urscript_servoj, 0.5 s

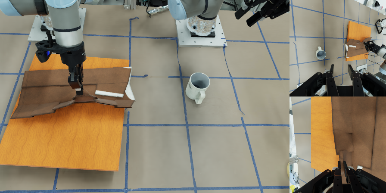R joints 99 -89 126 -152 -92 95, 497 -166 173, 41 2 -91, -91 -6 -41, 11. L joints -67 -82 -84 -115 65 26, 436 294 447, 1 -46 -89, 0 -89 46, 43. Camera 869 5 799, -49 7 -87, 2 100 7
servoj([1.7308, -1.5499, 2.1968, -2.6556, -1.6078, 1.6506]) # right
rq_move(222) # right
servoj([-1.1617, -1.4236, -1.4744, -2.0103, 1.1306, 0.4575]) # left
rq_move(129) # left

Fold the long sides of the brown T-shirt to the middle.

servoj([1.7505, -1.6119, 2.4013, -2.9542, -1.6322, 1.6651]) # right
rq_move(254) # right
rq_move(130) # left
